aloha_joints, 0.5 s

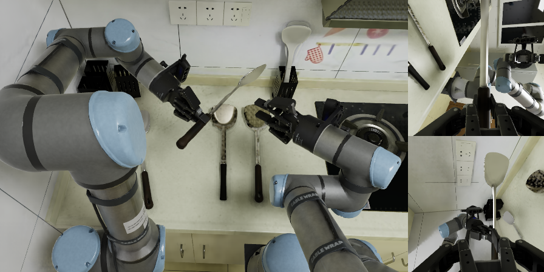R joints -89 -66 -153 21 138 76, 331 -179 348, 63 75 -21, -13 -16 -98, 42. L joints -84 -102 -100 -135 46 71, 344 -34 268, -58 -76 -28, -13 -25 96, 24. Camera -157 -55 994, 53 2 -85, 4 -100 0
[-1.462, -1.779, -1.752, -2.356, 0.805, 1.234, 0.27, -1.556, -1.148, -2.676, 0.369, 2.408, 1.325, 0.48]

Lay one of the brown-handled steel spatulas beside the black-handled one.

[-1.577, -2.047, -1.562, -2.995, 0.715, 1.814, 0.00, -1.525, -1.158, -2.678, 0.389, 2.379, 1.339, 0.48]
